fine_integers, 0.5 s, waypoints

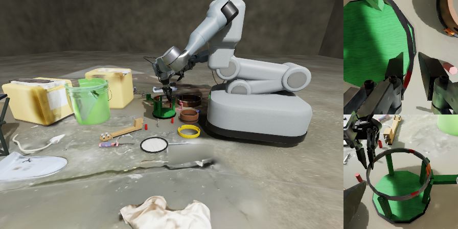R 358 -180 272, 44 75 -50, 86 -51 0, 101. L 341 -7 149, -16 -20 -97, -77 64 0, 17. Camera 43 1275 603, 20 -89 -40, -98 -22 0
35781,-18035,27185,-20498,-11729,-11823,10140,34131,-711,14948,12367,-26277,1680,1706

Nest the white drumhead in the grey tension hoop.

35769,-18043,27188,-20498,-11721,-11833,10140,34685,2030,18739,12382,-26222,1668,2029
